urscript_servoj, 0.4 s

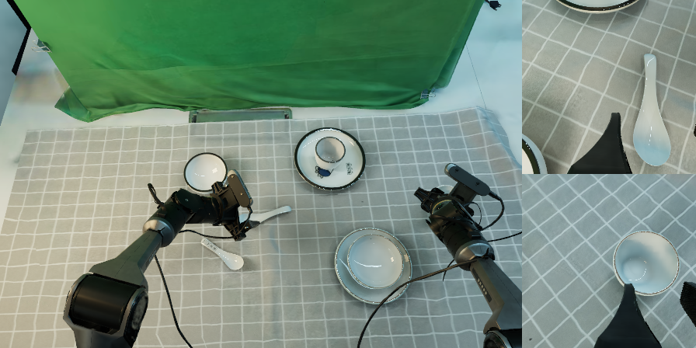R joints 3 92 -52 -47 28 74, 367 -360 112, 45 -36 -81, -63 -78 0, 43. L joints -14 105 -60 -57 34 97, 371 90 69, 28 -57 -77, -91 -42 -2, 66. Camera 30 37 971, 44 2 -90, 1 -100 -2
servoj([0.0457, 1.6129, -0.9009, -0.8174, 0.4928, 1.2933]) # right
rq_move(144) # right
servoj([-0.2528, 1.8346, -1.0407, -0.9979, 0.5947, 1.6853]) # left
rq_move(85) # left

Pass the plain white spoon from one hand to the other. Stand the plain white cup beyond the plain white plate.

servoj([0.0464, 1.6129, -0.9013, -0.8185, 0.4928, 1.2951]) # right
rq_move(142) # right
servoj([-0.2695, 1.8990, -1.0889, -1.0256, 0.6324, 1.7374]) # left
rq_move(86) # left
